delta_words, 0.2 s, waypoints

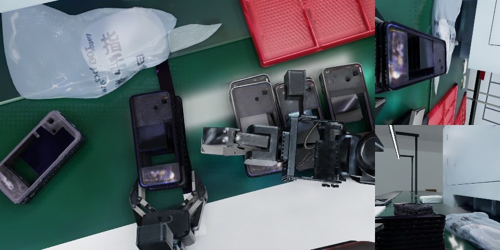R 21 909 135, -100 0 9, 0 100 0, 89. L -34 1005 88, -4 32 95, 98 -16 10, 89. Camera 1039, 0 98 17, 100 0 0

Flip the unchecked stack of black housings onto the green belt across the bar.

R right 0 open 1 L left 3 up 2 away 1 tipaway 0 open 6
